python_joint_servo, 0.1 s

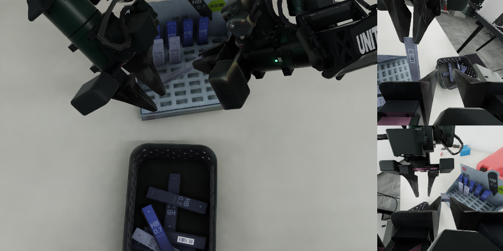R joints 16 124 56 18 -45 -19, 373 -49 187, 20 81 -55, 85 -42 -31, 17. L joints -23 149 103 -62 50 88, 326 25 164, -47 -64 -61, -88 35 31, 29. Camera -13 -13 838, 40 -2 -92, -2 -100 1
right.servo_j([0.284, 2.158, 0.978, 0.306, -0.781, -0.333])
right.gripper.move(0.017)
left.servo_j([-0.402, 2.596, 1.794, -1.087, 0.865, 1.544])
left.gripper.move(0.029)

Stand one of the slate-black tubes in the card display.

right.servo_j([0.289, 2.154, 1.082, 0.144, -0.668, -0.234])
right.gripper.move(0.000)
left.servo_j([-0.450, 2.474, 1.571, -0.863, 0.767, 1.439])
left.gripper.move(0.030)
